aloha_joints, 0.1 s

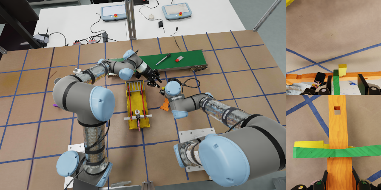R joints 99 -94 144 -155 -99 40, 367 -227 67, 24 -14 -96, -51 -86 0, 38. L joints -113 -126 -91 -61 46 -79, 462 -168 100, -36 -61 -70, 86 -50 -1, 43. Camera -36 -11 1019, 42 -3 -91, -11 -99 -2
[-1.975, -2.202, -1.589, -1.067, 0.796, -1.375, 0.49, 1.728, -1.641, 2.517, -2.703, -1.727, 0.691, 0.44]

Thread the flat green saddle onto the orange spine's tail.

[-1.973, -2.197, -1.589, -1.072, 0.798, -1.372, 0.50, 1.728, -1.641, 2.517, -2.703, -1.728, 0.691, 0.00]
